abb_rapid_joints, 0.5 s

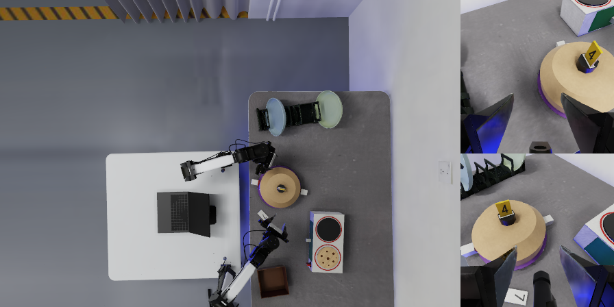R joints 49 78 59 -18 -2 -5, 275 5 196, 51 62 -60, 79 -61 3, 56. L joints 15 46 43 -44 25 30, 249 286 180, 68 -25 -69, -40 -91 -6, 64. Camera 63 333 2005, -1 0 -100, 100 -2 -1
T_ROB_R: MoveAbsJ [49.1,77.8,59.0,-17.7,-1.9,-4.8], vmax, fine, tool0;
T_ROB_R: g_MoveTo 55.9;
T_ROB_L: MoveAbsJ [15.1,46.1,43.2,-44.2,25.0,30.1], vmax, fine, tool0;
T_ROB_L: g_MoveTo 63.7;

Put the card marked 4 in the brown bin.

T_ROB_R: MoveAbsJ [50.7,92.8,80.1,-32.0,-9.8,-13.5], vmax, fine, tool0;
T_ROB_R: g_MoveTo 55.2;
T_ROB_L: MoveAbsJ [14.0,55.1,53.9,-55.6,24.8,37.1], vmax, fine, tool0;
T_ROB_L: g_MoveTo 64.2;
